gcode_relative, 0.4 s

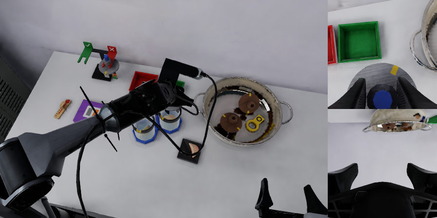R 192 -286 185, 98 6 -18, -6 100 2, 100. L 396 42 210, 61 -11 -79, -19 -98 -1, 26. Camera 22 -10 796, 47 10 -88, 20 -98 0

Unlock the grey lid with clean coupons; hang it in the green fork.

T2 G91 G1 X0.5 Y4.3 Z21.9 A-1.8 B-1.9 C0.0 S20.5
